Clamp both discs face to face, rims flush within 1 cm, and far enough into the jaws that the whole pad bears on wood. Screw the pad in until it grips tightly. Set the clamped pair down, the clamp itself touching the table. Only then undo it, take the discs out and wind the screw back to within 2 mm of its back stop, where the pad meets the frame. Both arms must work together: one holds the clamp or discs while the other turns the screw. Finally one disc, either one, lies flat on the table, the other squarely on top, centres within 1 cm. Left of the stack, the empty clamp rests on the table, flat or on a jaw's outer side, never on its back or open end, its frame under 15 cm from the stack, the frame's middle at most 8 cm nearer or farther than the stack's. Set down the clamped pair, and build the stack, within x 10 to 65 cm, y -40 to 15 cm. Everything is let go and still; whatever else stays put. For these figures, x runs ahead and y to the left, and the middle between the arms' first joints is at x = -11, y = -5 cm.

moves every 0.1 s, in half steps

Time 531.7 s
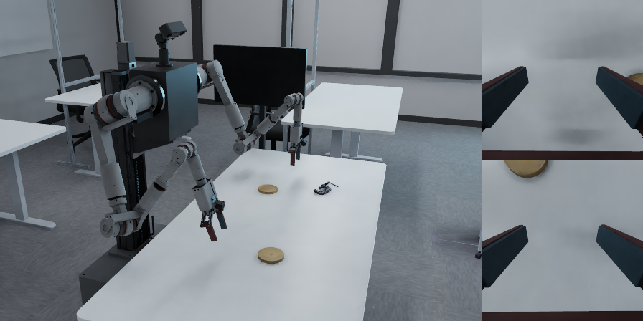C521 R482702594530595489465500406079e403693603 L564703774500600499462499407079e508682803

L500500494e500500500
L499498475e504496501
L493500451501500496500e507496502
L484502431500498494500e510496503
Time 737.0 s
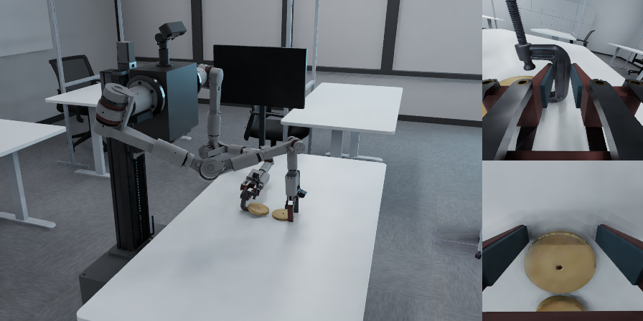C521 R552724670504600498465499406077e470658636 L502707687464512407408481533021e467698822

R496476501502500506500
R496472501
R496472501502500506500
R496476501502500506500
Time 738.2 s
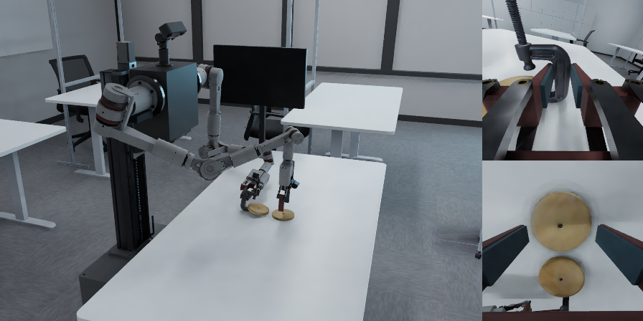C521 R541715675495600501466499406077e470659638 L502707687464512407408481533021e467698822

R477502508501500504500
R479502507
R483502506501500502500
R487502505
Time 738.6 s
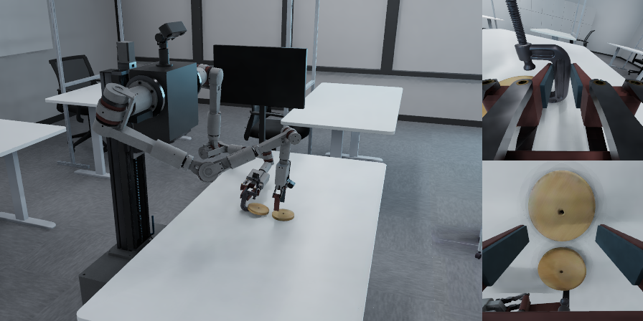C521 R537715676493600502466499406077e468661638 L502707687464512407408481533021e467698822

R487502505501500502500
R487502505
R489502504501502502500
R489502504
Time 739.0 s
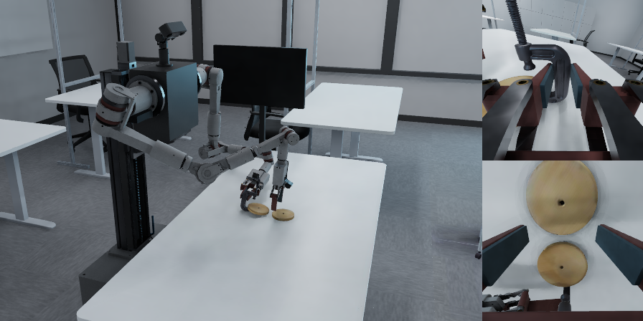C521 R535715678492600502466499406077e467662639 L502707687464512407408481533021e467698822

R489500504501500502500
R490500502
R492502503
R492502503501500502500
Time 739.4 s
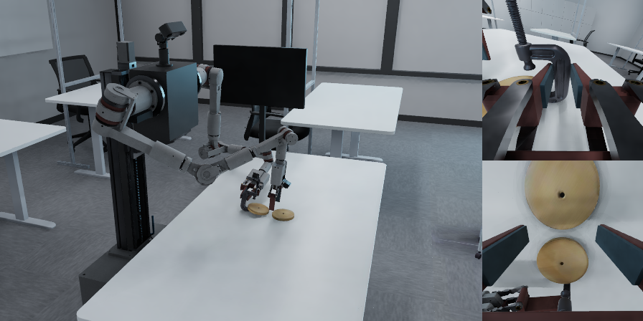C521 R533716678491600502466499406077e466663639 L502707687464512407408481533021e467698822

R494500502
R494500502
R494500502
R496502499
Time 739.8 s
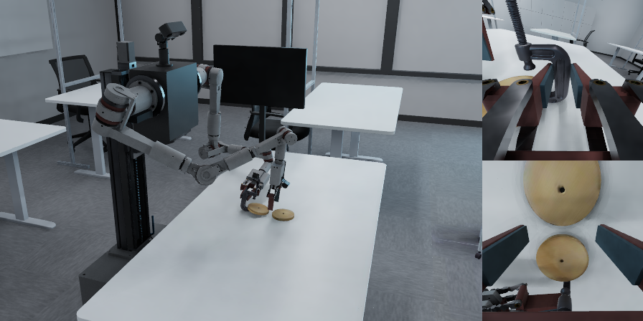C521 R531716679490600503466499406077e466663639 L502707687464512407408481533021e467698822

R496502499
R496500501501500502500
R494500502
R496500501
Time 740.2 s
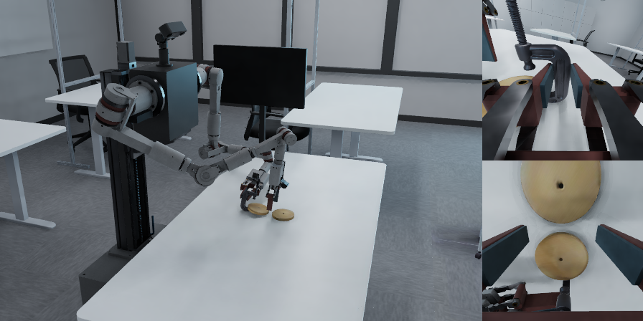C521 R530716679490599503466499406077e466664639 L502707687464512407408481533021e467698822

R496500501
R494500502
R496502501
R496502501
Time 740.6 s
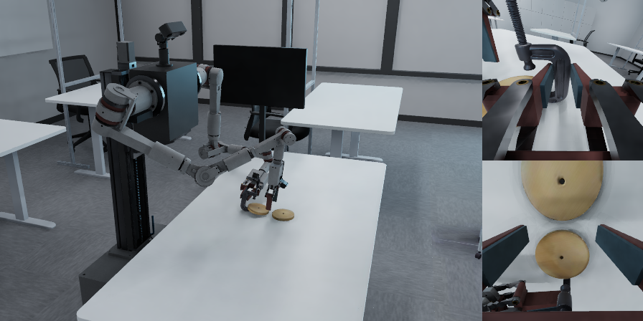C521 R530716679490599503466499406077e465664639 L502707687464512407408481533021e467698822

R496500499501500502500e504498492
R496500501e504496492
hold
hold
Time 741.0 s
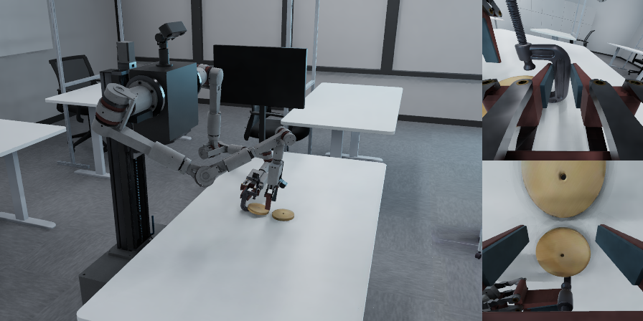C521 R529716680489599504466500406077e465664638 L502707687464512407408481533021e467698822

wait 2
R497510499
R497520499496502501500
R496520499
R495518498496500501500
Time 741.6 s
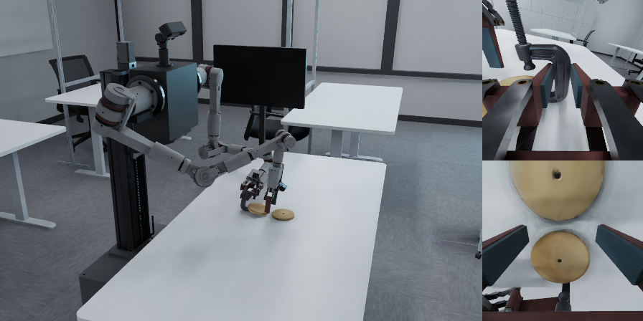C521 R528719679488599501465497406077e465665638 L502707687464512407408481533021e467698822

R497512499
R498510501
R498512501
R496512501499500503500
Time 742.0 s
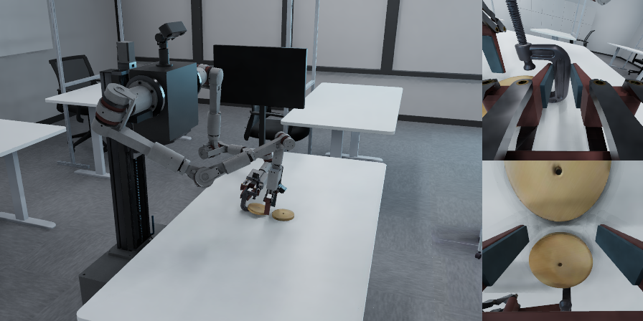C521 R528722679488599501465496406077e464666639 L502707687464512407408481533021e467698822

R496512499
R498512501498500501500
R498510501
R498506501
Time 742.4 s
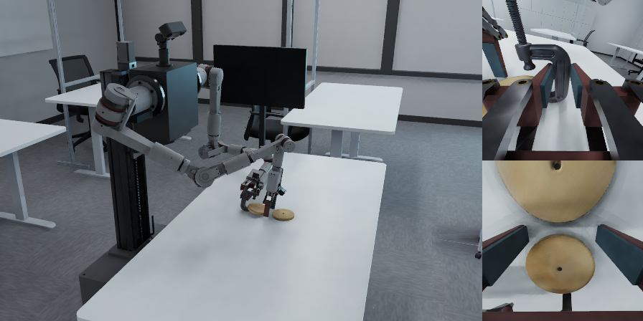C521 R527724679487599500465495406077e464666639 L502707687464512407408481533021e467698822

R496504501
R494502502
R494502502
R494500502
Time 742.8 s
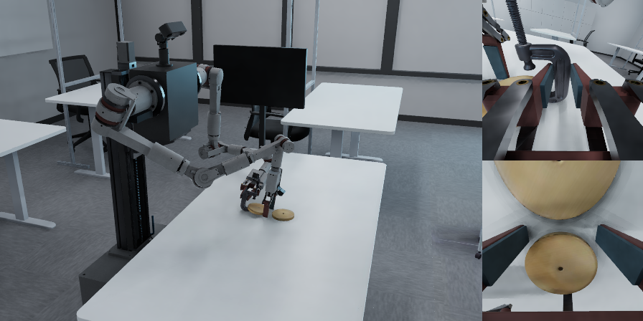C521 R526724680487599500465495406077e463667639 L502707687464512407408481533021e467698822

R494500502e504498492
R496502501e504496492
R497502499
R496500501
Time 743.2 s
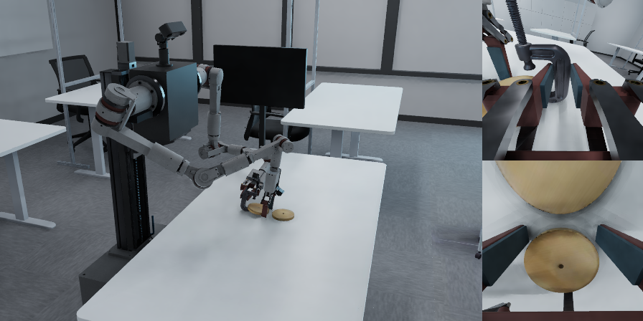C521 R525725680487599500465495406077e463667639 L502707687464512407408481533021e467698822

R496502501
R496502501
R496502499
R496502501
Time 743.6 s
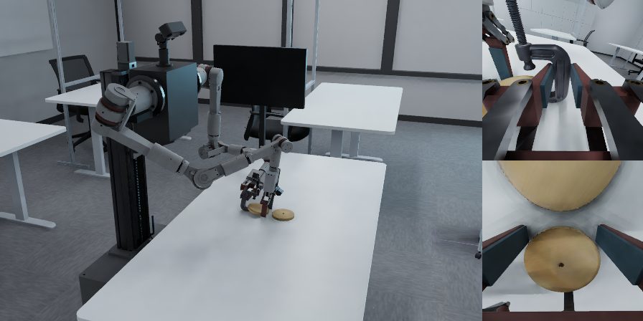C521 R525725681487599500465495406077e463667639 L502707687464512407408481533021e467698822

hold
R496502501
R496502501
R496502501
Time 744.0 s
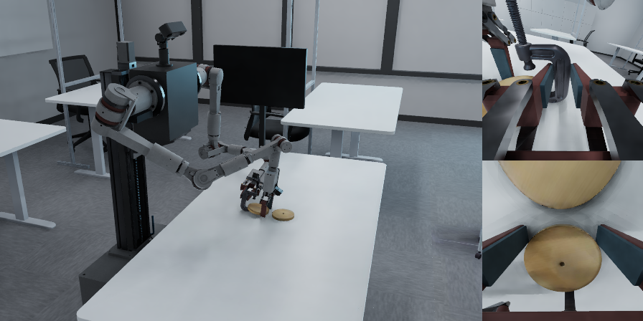C521 R524725681487599500465495406078e462668639 L502707687464512407408481533021e467698822

R496502501
hold
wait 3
R497504499
R497506499
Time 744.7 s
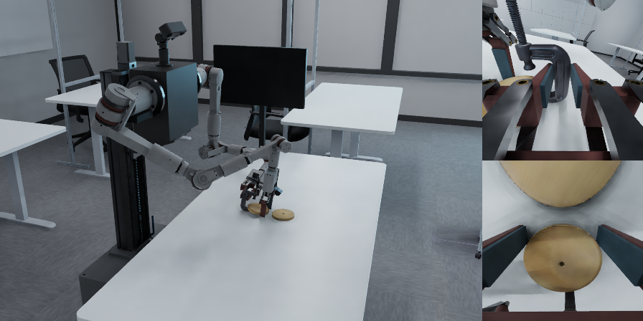C521 R524725681488599500465495406079e462668639 L502707687464512407408481533021e467698822

R496504501
R494502502
R492502503
R492502503
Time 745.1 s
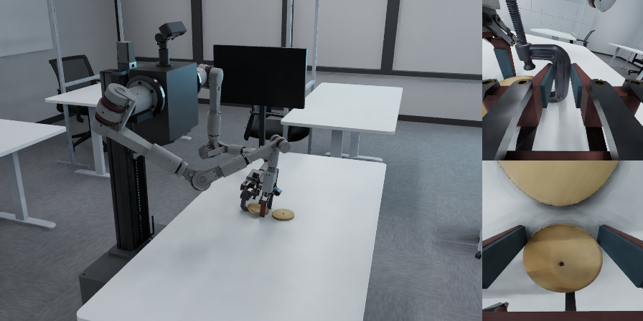C521 R524725681488599500464496407080e461669638 L502707687464512407408481533021e467698822

R496502501
R496502501
R496502501498498501487
R497502499498498501487
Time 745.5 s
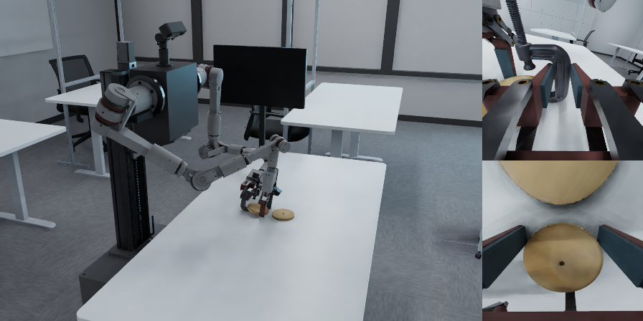C521 R524725681488599499464495407079e461669638 L502707687464512407408481533021e467698822

R497502499501498502488e504496494
R497502499501498502488
R497502499498498501488
R498498501
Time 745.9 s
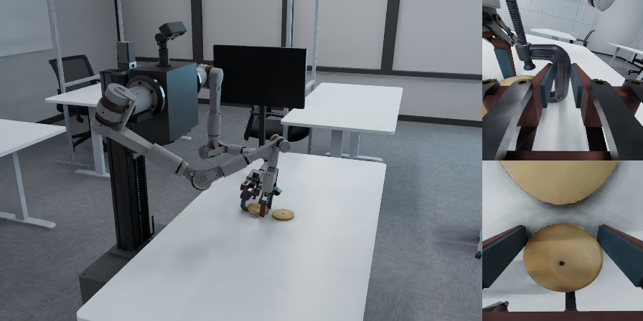C521 R524725681488599499464495407079e462669638 L502707687464512407408481533021e467698822

R498496501
R501490497501498497490
R505482496500498494490
R513480495498500490490
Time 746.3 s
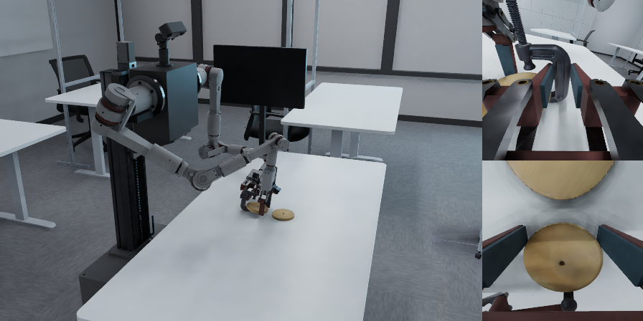C521 R523723681490599499466495406079e461669637 L502707687464512407408481533021e467698822

R521484493499500485490
R523484492499500485490
R513490495499500492490
R515496495501500496490
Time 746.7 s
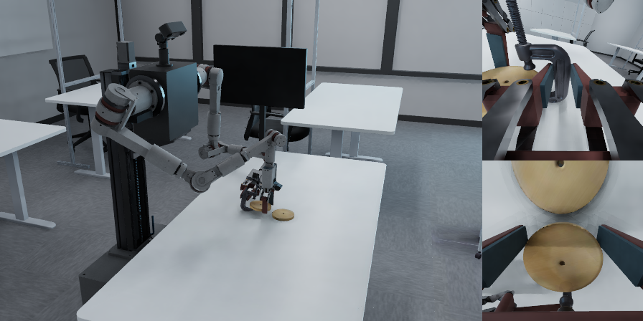C521 R527720680498600498466498406079e461669635 L502707687464512407408481533021e467698822

R523496492501500496490
R526494490501500496490
R526492490500500494490
R526492490500502494490
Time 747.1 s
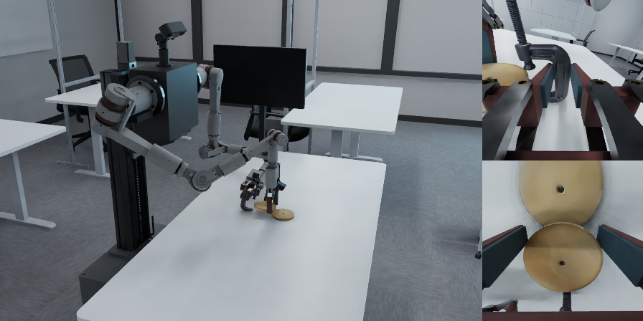C521 R532719678502600498466499406079e462668634 L502707687464512407408481533021e467698822

R519494493
R519498493
R524500491
R524498491499500498490
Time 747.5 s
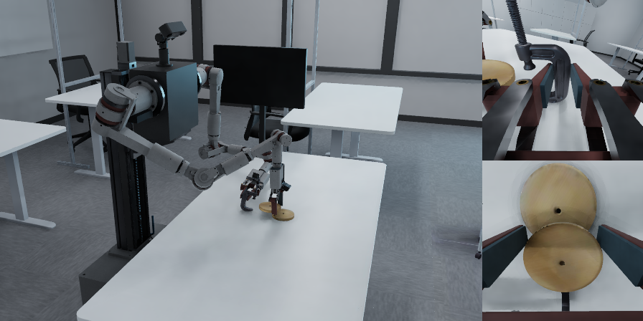C521 R537719676503600498465499406079e464666633 L502707687464512407408481533021e467698822

R523498492
R521498494
R519498495
R517498494499500498490
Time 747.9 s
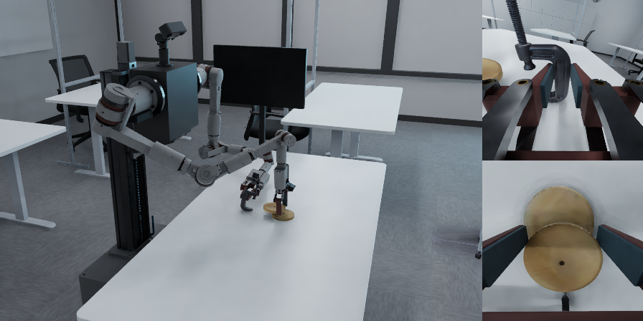C521 R541719674504600497465499406078e466663633 L502707687464512407408481533021e467698822

R515498495
R513500495
R508500497
R508498499
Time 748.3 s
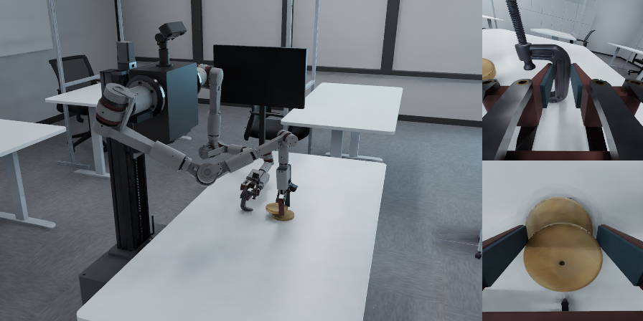C521 R544719673504600497465499406078e467662633 L502707687464512407408481533021e467698822

R510500498
R509500497
R509500497
R508500497
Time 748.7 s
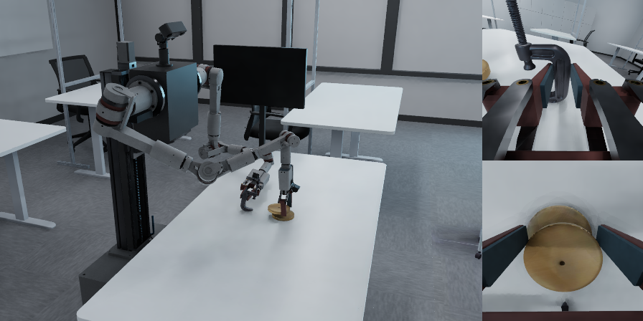C521 R546719672504600497465499406078e468661634 L502707687464512407408481533021e467698822

R506500498
R508500497e497502510
R506500498e498502511
R503500503
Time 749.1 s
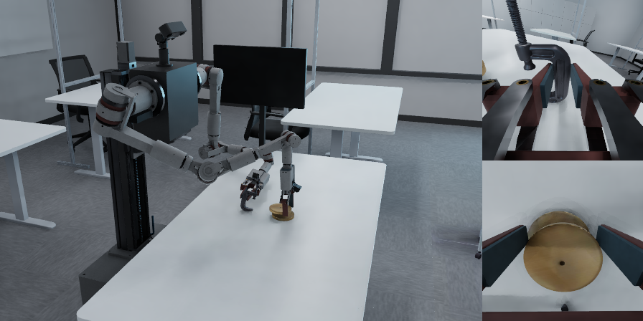C521 R547719672505600497465499406078e468661635 L502707687464512407408481533021e467698822

R504500501
R506500500
R506500498
R504500499
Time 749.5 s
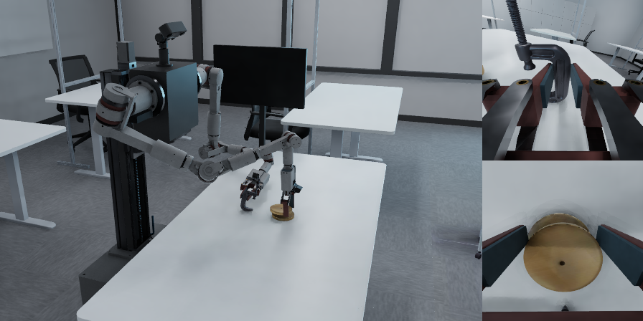C521 R548720672504600497465499406078e469660635 L502707687464512407408481533021e467698822

R506500500
R506500498
R504500499
R504500501
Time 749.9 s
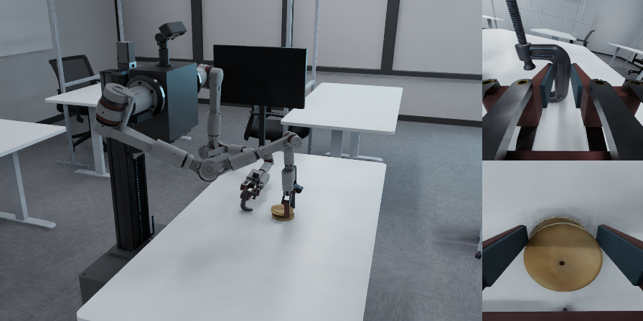C521 R549720671504600497465499406078e469660635 L502707687464512407408481533021e467698822

R504500499
R504500499
hold
hold
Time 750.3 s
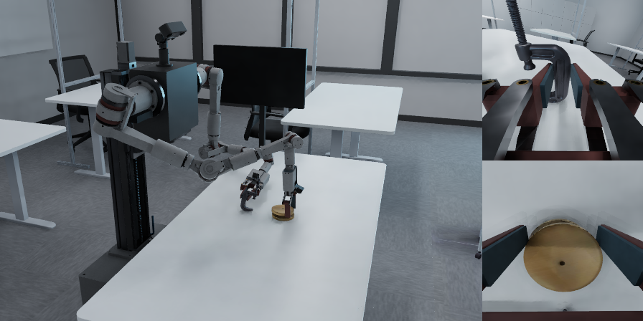C521 R549720671504600497465499406078e469660635 L502707687464512407408481533021e467698822

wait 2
R505506502505500496490
R506512504510500492490
R501514502507500495490
R499512498
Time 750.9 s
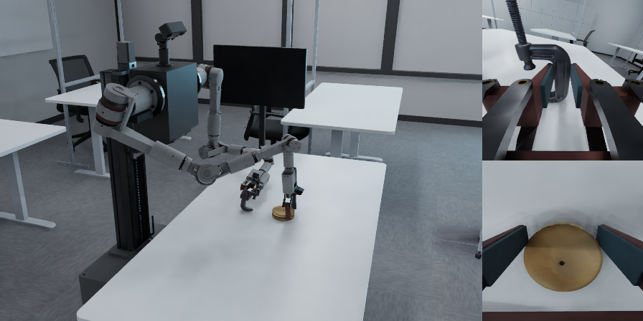C521 R550722672508600502466504406078e467662634 L502707687464512407408481533021e467698822

R500506500
R500504500
R500502500500500500514
hold
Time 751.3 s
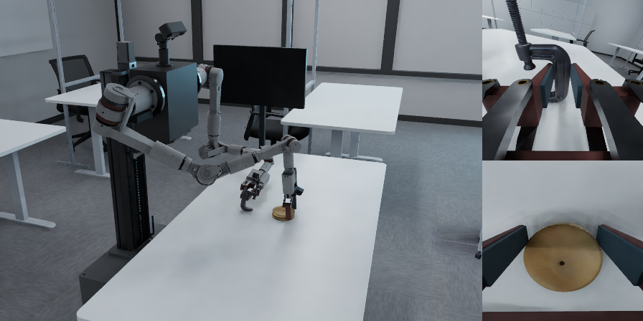C521 R550722672508600502466505406078e467662634 L502707687464512407408481533021e467698822

hold
hold
hold
R504500499
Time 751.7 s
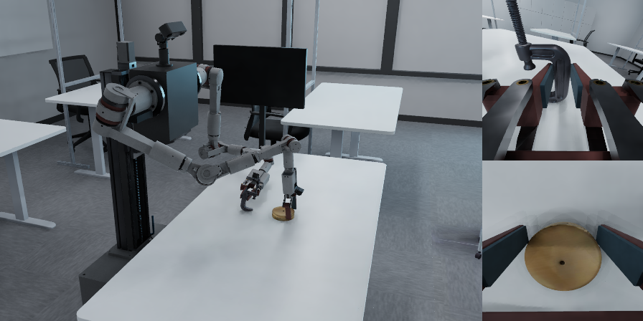C521 R550722672508600502466505406078e467662634 L502707687464512407408481533021e467698822

R509500497
R508488497498500505500
R505476496496500512500
R508472497497500514500
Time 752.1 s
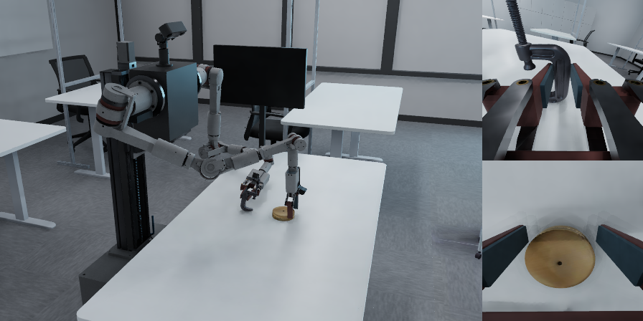C521 R552720671502600500465501406078e471657636 L502707687464512407408481533021e467698822

R508482499496500508500
R504482501
R500474500
R500472500
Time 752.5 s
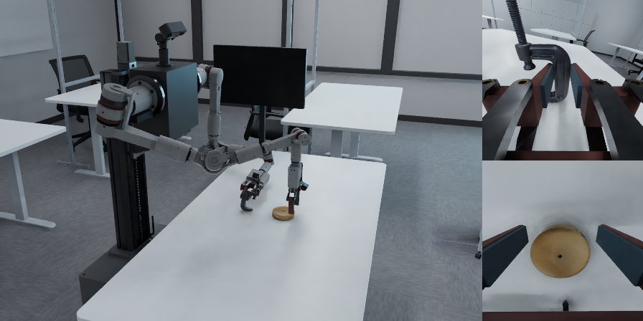C521 R552715671500600499465499406078e474652638 L502707687464512407408481533021e467698822

R502472499e501496508
R502472499e502496510
R499480504
R498480501
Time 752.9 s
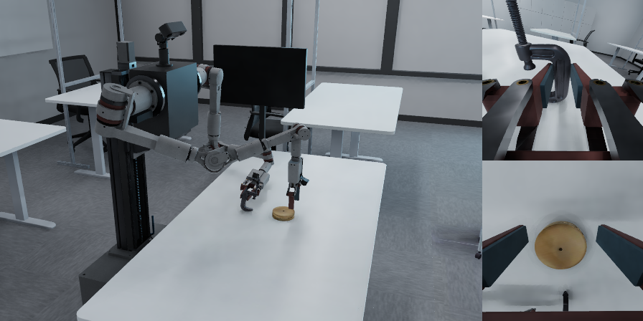C521 R552710671500600499465499406078e475651638 L502707687464512407408481533021e467698822

R499476496
R500474494
R500472494
R500472494
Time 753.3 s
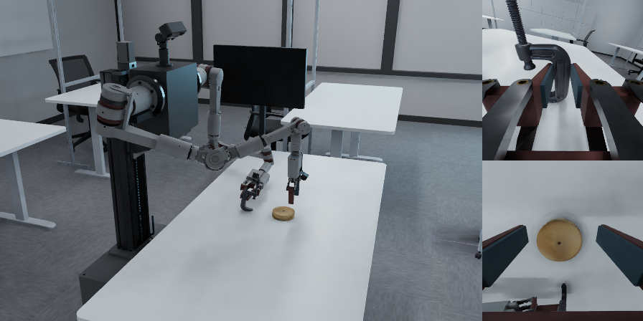C521 R552704670500600499466499406078e475649638 L502707687464512407408481533021e467698822

R500474494
R498478490
R495478487
R495478485
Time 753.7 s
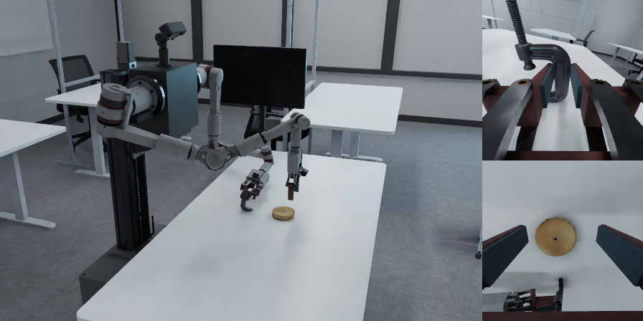C521 R551699668500600499466499406078e476648636 L502707687464512407408481533021e467698822

R496478484e498502501
R496478484e498502501
R495476491
R495478487
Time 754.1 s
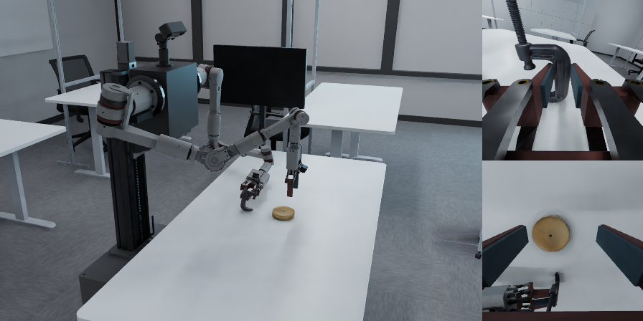C521 R550695665500600499465499406078e476648635 L502707687464512407408481533021e467698822

R496480482
R494482479
R494482479
R494482479
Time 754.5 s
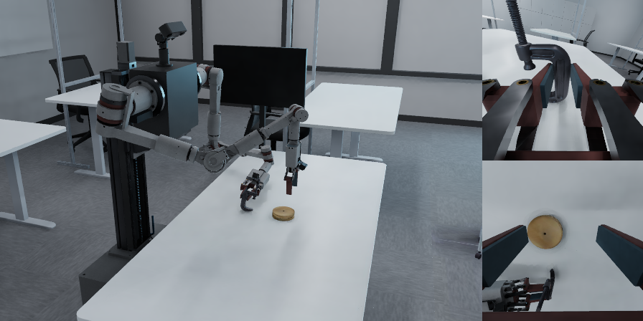C521 R548691661500600499465499406078e476648632 L502707687464512407408481533021e467698822

R493482479
R493482481e497504499
R495482481e498504501
R495484485
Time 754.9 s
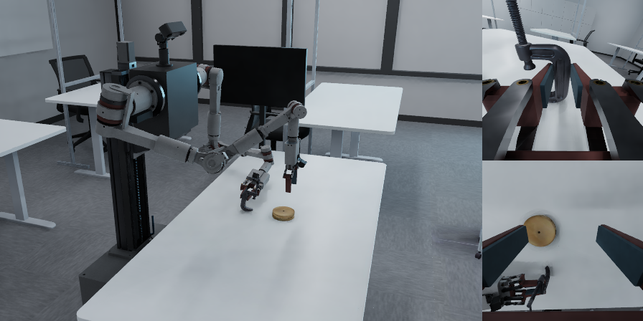C521 R547687656500600499465499406078e476648631 L502707687464512407408481533021e467698822

R497492491
hold
hold
hold
R496500489 L500492500502502499490
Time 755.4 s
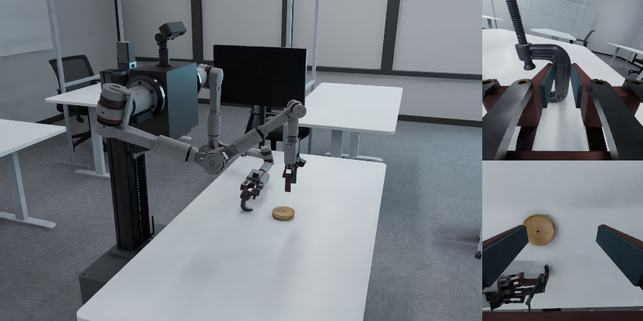C521 R546686655500600499465499406078e476648630 L502707687464513408408481533021e468698822

R492500477 L500482500506504498490
R490502472 L500478500507506495490
R493502481 L497482499505504496490
R493500481 L502484499505502496490
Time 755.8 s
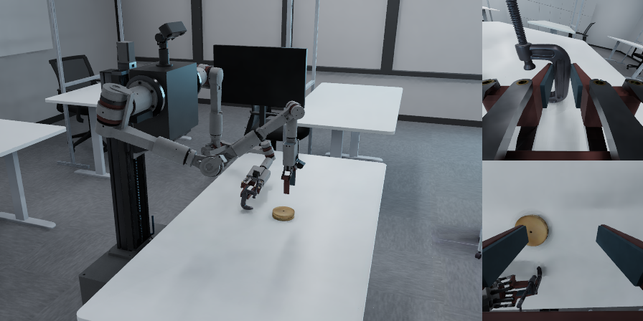C521 R545686651500600499465499406078e475650627 L502705688462519410408480535021e472697822

R491500476 L503484501509504495490
R492500473e492512495 L504482501509506495490
R495500481e492510503 L502484499506504498490
R493502486 L509492501511502494490
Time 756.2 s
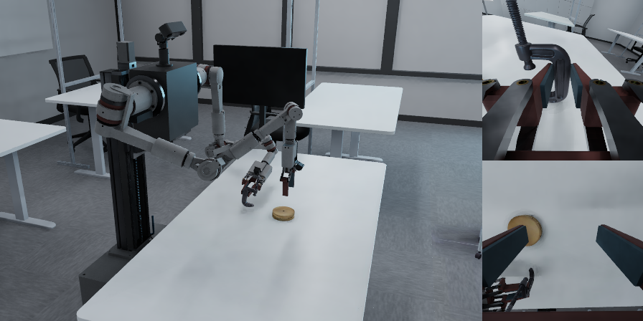C521 R543686646500600499465499406078e473652625 L503703688460527412409480536021e477696822

R490500478 L516496503516502492490
R490500474 L518494502516502490490
R495500481 L513496502510502492490
R497500492 L516496503516502492490
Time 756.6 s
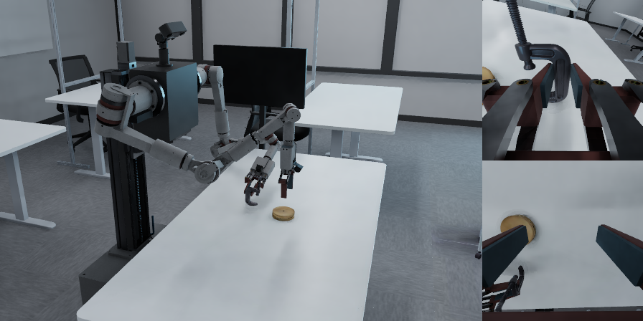C521 R541686642500600499465499406078e472653623 L506703689461540417408481535021e485694821

L523498504524502489490
Re498506513 L522496503517502489490
Re497506516 L522496503517500489490
L525498504524498489490
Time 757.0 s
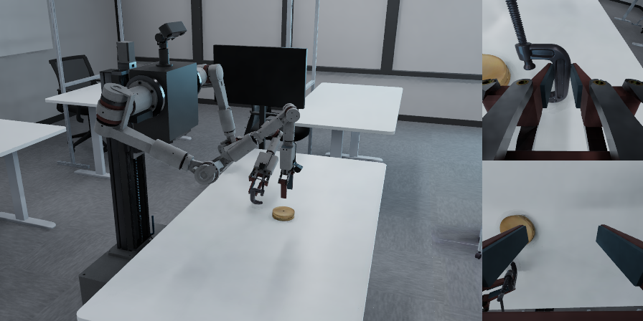C521 R541685641500600499465499406078e472654623 L512704690464556426407483532021e495690818

L520496501518498491490
L520496501518496491490
L525500504524494489490
L517498500518498491490e543476482
